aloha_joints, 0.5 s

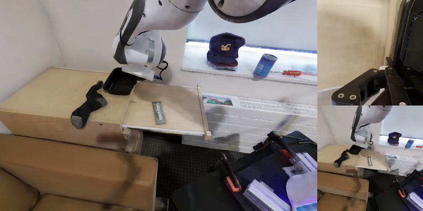R joints 37 59 -21 -87 46 159 18, 736 228 28, 32 12 -94, 48 83 27, 10. Camera 67 422 480, 67 -34 -66, -42 -91 5
[0.644, 1.021, -0.366, -1.519, 0.804, 2.777, 0.308, 0.11]

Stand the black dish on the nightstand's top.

[0.641, 1.027, -0.364, -1.511, 0.808, 2.766, 0.302, 0.00]
